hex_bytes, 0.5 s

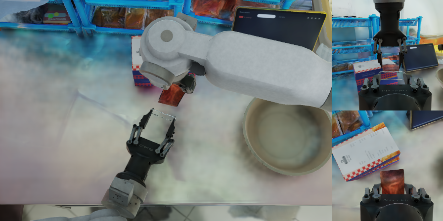R 37 731 340, 10 97 21, 91 0 -42, 57. L 4 715 253, 37 21 91, 93 0 -38, 55. Camera 872, 2 94 35, 100 -2 0

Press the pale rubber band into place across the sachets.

8008008008008008009067D97F383F800800800664
